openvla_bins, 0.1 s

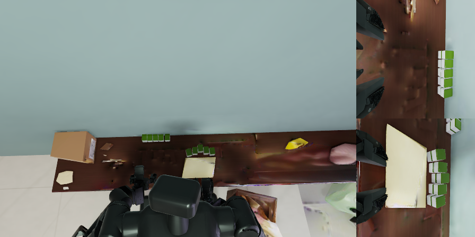R 155 393 1335, -1 -33 95, 100 -3 0, 51. L -207 348 1287, -1 -16 99, 100 -3 1, 82. Camera 1395, -1 -38 -93

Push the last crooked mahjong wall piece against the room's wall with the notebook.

128 125 129 128 128 128 157 128 128 128 128 128 128 255
